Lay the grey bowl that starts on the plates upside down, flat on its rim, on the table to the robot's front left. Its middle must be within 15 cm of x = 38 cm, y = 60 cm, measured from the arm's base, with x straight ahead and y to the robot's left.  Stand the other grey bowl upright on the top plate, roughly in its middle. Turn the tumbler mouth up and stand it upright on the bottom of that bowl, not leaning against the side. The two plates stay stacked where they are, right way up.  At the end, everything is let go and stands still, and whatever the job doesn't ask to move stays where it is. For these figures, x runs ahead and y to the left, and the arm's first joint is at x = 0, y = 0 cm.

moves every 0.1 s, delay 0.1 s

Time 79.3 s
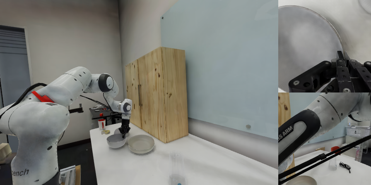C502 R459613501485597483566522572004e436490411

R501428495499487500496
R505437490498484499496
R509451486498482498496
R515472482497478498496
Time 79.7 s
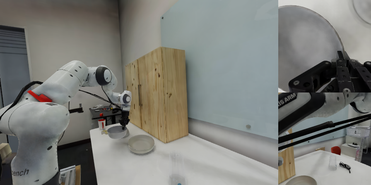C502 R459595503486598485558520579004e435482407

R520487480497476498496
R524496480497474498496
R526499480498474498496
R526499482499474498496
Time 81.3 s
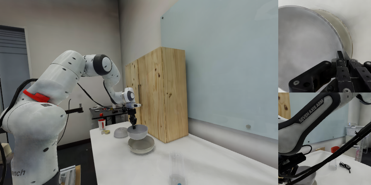C502 R485589487510599487461516591004e440469396

R507532500500489498496
R507529504500491499496
R507527506500493498496
R508524507500494498496
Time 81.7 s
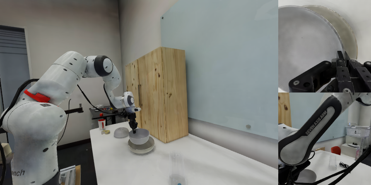C502 R485598485512599489448516584004e441470397

R509521507501495498496
R509518507501496499496
R509516506500497499496
R509514506500497499496
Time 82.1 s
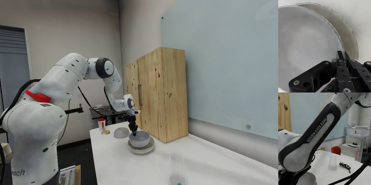C502 R485603485513599490444515582004e442473398

R509514507500497498496
R509514507500497498496
R508512507
R508510507
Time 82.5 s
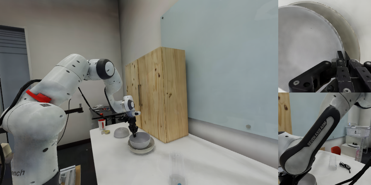C502 R485606484513599490443516580004e442474399

R508507507
R509505507
R509505508
R509505507
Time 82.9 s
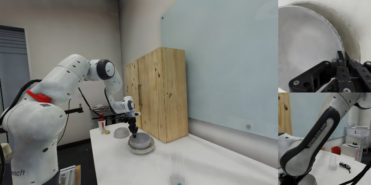C502 R485607484513599490442516580004e443474399

R508505508
R506504507
R504503506
R502501503
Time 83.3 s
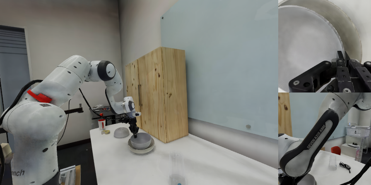C502 R487608486515598491441516579004e443476400

hold
hold
R499498498
R499498498
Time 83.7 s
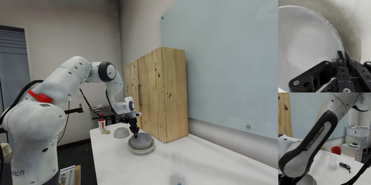C502 R487609487515599491441516579004e444477401

R499499497
R499499497
R499499497
R499499497
R499499497
R499499497
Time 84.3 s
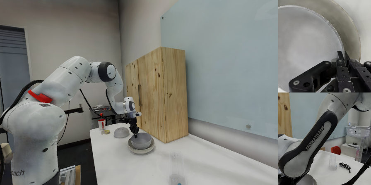C502 R487609487515599491442516580004e444477401

R499499498
R499498498
R499498499
R499498499
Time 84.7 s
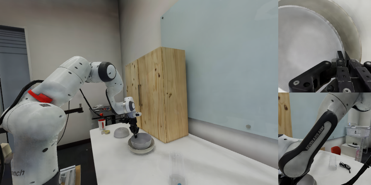C502 R487609487515598491442516580004e444477401

R499498499
R499498499
R500498499500500500514
R500499499500500500513
R499499499500500500512
hold
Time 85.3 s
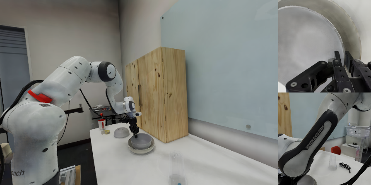C502 R487608487515598491442516580016e444477401

R499502498
R499502499
hold
hold
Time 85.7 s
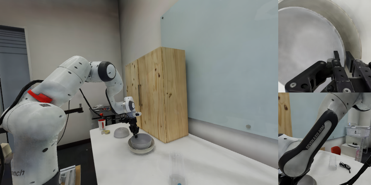C502 R487608486515598490442516580017e444476400

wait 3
R498476502499498501500
R496452503497497502500
R497436499494495504500
R500428496492492505500
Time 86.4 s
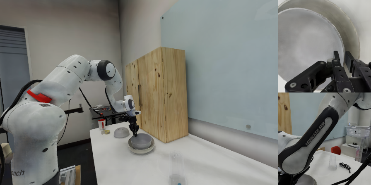C502 R487602486515598489441518579017e443474399

R507441484490490508507
R514459474488489510507
R512480478490491510505
R516495476490490511506
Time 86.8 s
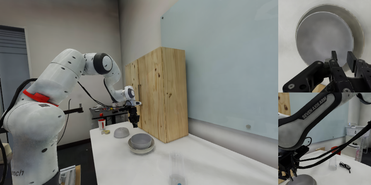C502 R488584482514597480436524573024e441467394

R516502473489489512506
R517504473489489512506
R520504472489489512507
R523505471488488512507
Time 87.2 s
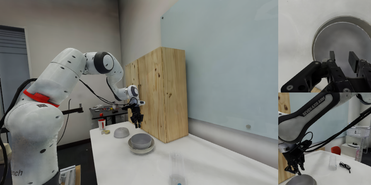C502 R495581469509594467427529562031e444467392

R523505472488488511505
R525505472488487511507
R528505471487487510507
R528505472488487510506
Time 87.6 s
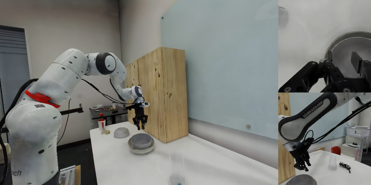C502 R500581459505590457419529552039e447468392

R529505471487487510507
R530505469487487510507
R529505471487488510507
R530505470487488510507
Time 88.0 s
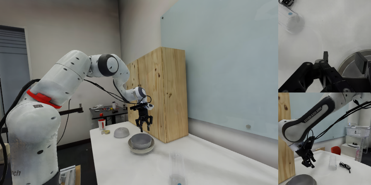C502 R508581446504583444411528536052e450471392

R530505469487487510507
R529505470488487510505
R529505469488487510507
R530504468487488510507
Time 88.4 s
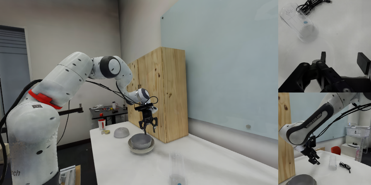C502 R514580435504576435407526524059e453473392

R529504469487488510505
R529505469487488510506
R529505468487488511506
R528505469487488511506
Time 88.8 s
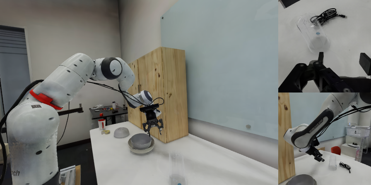C502 R523579422508565424403521508069e455475392

R528505467487488511507
R528506466487488511507
R526506468488489510505
R518506477491492508500
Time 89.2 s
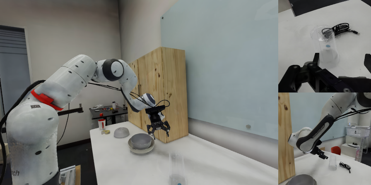C502 R530579413511556418401515496080e457477392

R515506481492493508507
R513505484493493508507
R513505485494493507507
R512505486495494507500
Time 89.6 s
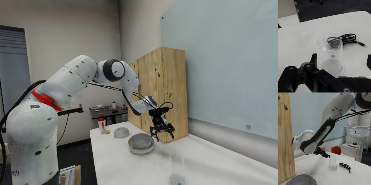C502 R535579405515549414401509488087e459478392

R511506488496495506500
R510507490496496506500
R509507492497496505500
R509507493497496505500
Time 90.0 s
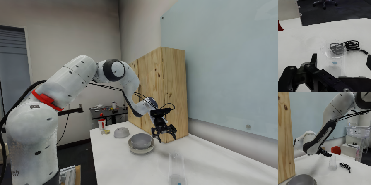C502 R538578400517544412402505483087e459478391

R508508493497496505500
R508508494498497505500
R507508496499498505500
R506508499500498504500
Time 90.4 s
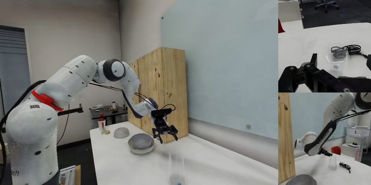C502 R539578398518542411402504481087e459478391

R505508500500498504500
R505509501500498504500
R504509502500498504500
R504509502501498504500
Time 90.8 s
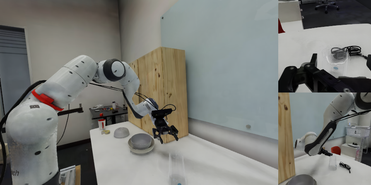C502 R539578397518541411402502481087e459478391

R505508502501499503500
R505507502
R504505503
R503503503
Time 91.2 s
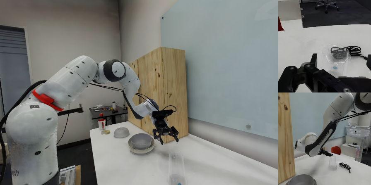C502 R540579397519541411402500479087e460479391

R502502503
R500501503
hold
hold
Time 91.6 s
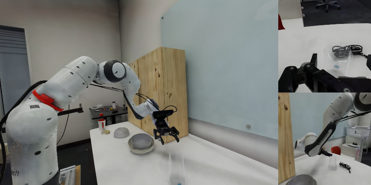C502 R541580398519542411402500479087e460480391

R498501500
R498501499
R498501499
hold
hold
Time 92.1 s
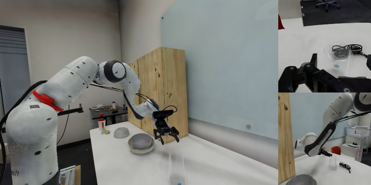C502 R540580398518542411402500479087e460480391

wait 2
R502510489
R504520479
R504523475
R504528469
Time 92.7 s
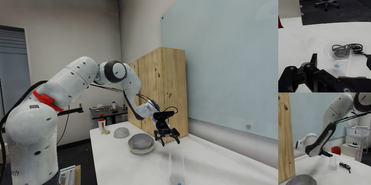C502 R541582397518543411402499480087e461480391

R505529466
R504523472499499497500
R504521474499498497500
R504519477499497497500
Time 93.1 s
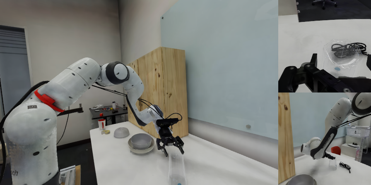C502 R542591388515543411402497482087e464482390

R503512484499497497460
R502506490499497496460
R501500495499497496460
R501498498499497496460
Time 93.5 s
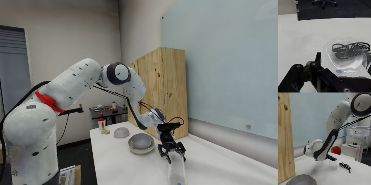C502 R543596382515543411402497482074e466484389

R501498498499497497460
R501498498499497497460
R500498498500498497490
R498498499
